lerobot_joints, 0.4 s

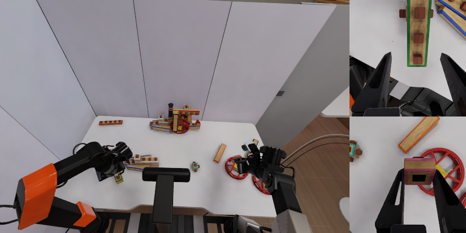R joints -16 65 -56 37 22 -22, 238 -330 182, 68 18 -71, 25 -97 0, 31. L joints -43 82 -73 72 20 -74, 174 251 140, 26 15 -95, 54 -84 1, 58. Camera -100 -13 808, 70 -1 -72, 3 -100 4
{"right_j1.pos": -16.3, "right_j2.pos": 65.1, "right_j3.pos": -56.0, "right_j4.pos": 37.3, "right_j5.pos": 22.2, "right_j6.pos": -22.1, "right_grip.pos": 32, "left_j1.pos": -42.8, "left_j2.pos": 82.1, "left_j3.pos": -72.8, "left_j4.pos": 72.1, "left_j5.pos": 19.8, "left_j6.pos": -73.9, "left_grip.pos": 60}

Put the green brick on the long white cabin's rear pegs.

{"right_j1.pos": -16.3, "right_j2.pos": 65.1, "right_j3.pos": -56.0, "right_j4.pos": 37.3, "right_j5.pos": 22.2, "right_j6.pos": -22.1, "right_grip.pos": 0, "left_j1.pos": -44.4, "left_j2.pos": 82.5, "left_j3.pos": -69.9, "left_j4.pos": 69.9, "left_j5.pos": 18.4, "left_j6.pos": -75.3, "left_grip.pos": 61}
